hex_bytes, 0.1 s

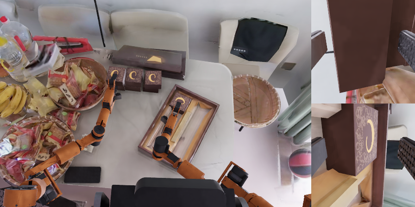R 130 1303 626, 30 41 86, 20 -91 36, 71. L -181 1254 759, 13 28 95, -4 96 -28, 72. Camera 1364, 2 89 45, 100 -2 0

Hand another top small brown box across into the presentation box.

800800800800800800000803808814800800800000
